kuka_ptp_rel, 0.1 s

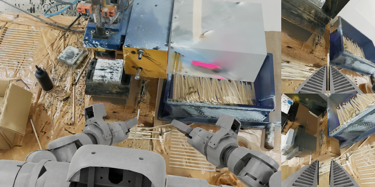R joints -110 -39 14 -138 104 -38 -26, 395 -104 180, 62 56 -55, -5 -67 -74, 26. L joints 104 2 1 -143 -60 58 28, 415 39 148, 69 -42 -59, 2 -80 59, 3. Camera -172 -56 1147, 57 7 -82, 12 -99 0

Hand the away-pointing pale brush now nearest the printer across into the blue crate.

R: PTP_REL {A1 -0.34, A2 0.32, A3 -0.43, A4 -0.62, A5 -0.28, A6 0.23, A7 -0.29}
R: GRIP(27.0)
L: PTP_REL {A1 -0.78, A2 -0.31, A3 0.09, A4 0.44, A5 -0.80, A6 0.51, A7 0.25}
L: GRIP(0.8)
